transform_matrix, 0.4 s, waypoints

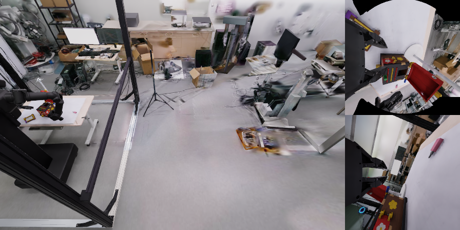R 361 -218 148, 97 17 -15, -21 92 -34, 29. L 329 125 135, 44 -55 -71, -27 -84 47, 71. Camera -1253 -1711 1713, 67 -1 -74, -2 -100 0
right matrix: -0.084 -0.210 0.974 0.361 -0.361 0.917 0.166 -0.218 -0.929 -0.338 -0.153 0.148; gripper: 0.029
left matrix: 0.853 -0.273 0.445 0.329 0.018 -0.837 -0.547 0.125 0.521 0.475 -0.709 0.135; gripper: 0.071

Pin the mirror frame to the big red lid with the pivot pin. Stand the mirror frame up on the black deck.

right matrix: -0.277 -0.065 0.959 0.357 -0.141 0.990 0.027 -0.237 -0.951 -0.127 -0.283 0.138; gripper: 0.030
left matrix: 0.832 -0.444 0.333 0.302 -0.267 -0.846 -0.462 0.157 0.487 0.295 -0.822 0.094; gripper: 0.085
